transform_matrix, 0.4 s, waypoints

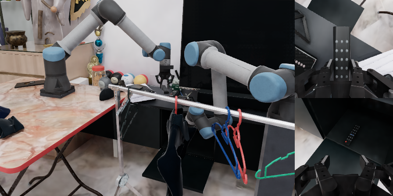R 292 -109 484, 59 28 -75, 43 -90 0, 62. L 502 102 680, -13 -5 -99, -43 90 1, 34. Camera -1228 -404 1229, 89 32 -33, 34 -94 0
right matrix: 0.677 0.435 0.594 0.292 0.329 -0.901 0.284 -0.109 0.658 0.004 -0.753 0.484; gripper: 0.062
left matrix: -0.895 -0.426 -0.133 0.502 -0.424 0.905 -0.046 0.102 0.140 0.015 -0.990 0.680; gripper: 0.034

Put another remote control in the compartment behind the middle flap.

right matrix: 0.558 0.657 0.506 0.255 0.485 -0.754 0.444 -0.103 0.673 -0.003 -0.739 0.617
left matrix: -0.726 -0.679 -0.108 0.384 -0.673 0.734 -0.088 0.030 0.139 0.008 -0.990 0.679; gripper: 0.000
